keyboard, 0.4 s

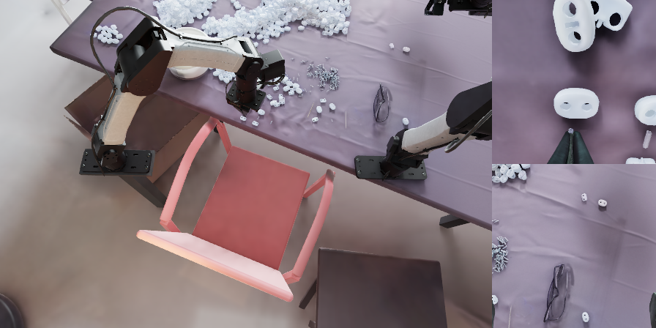R 469 494 577, 2 87 50, 100 -1 -3, 98. L -2 799 495, -2 100 0, 91 2 -42, 1. Camera 812, 0 93 37, 100 0 0

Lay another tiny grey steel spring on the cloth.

L> d2 w1 x1
